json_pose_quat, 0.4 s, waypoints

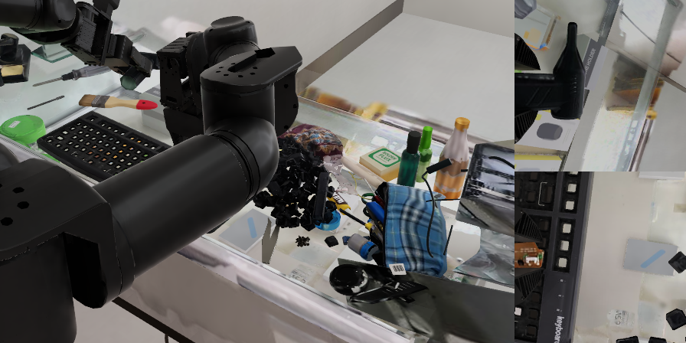R 503 21 25, 1 1 -100, 9 -100 0, 26. L 750 394 17, 69 8 -72, 26 -95 14, 39. Camera -152 -551 667, 67 45 -59, 56 -83 0
{"right": {"position": [0.503, 0.021, 0.025], "rotation": [0.002, -0.999, -0.046, -0.003], "gripper": 0.026}, "left": {"position": [0.750, 0.394, 0.017], "rotation": [0.015, 0.916, 0.151, 0.372], "gripper": 0.039}}

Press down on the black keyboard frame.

{"right": {"position": [0.503, 0.021, 0.026], "gripper": 0.037}, "left": {"position": [0.750, 0.395, 0.020], "rotation": [0.016, 0.916, 0.151, 0.372], "gripper": 0.055}}
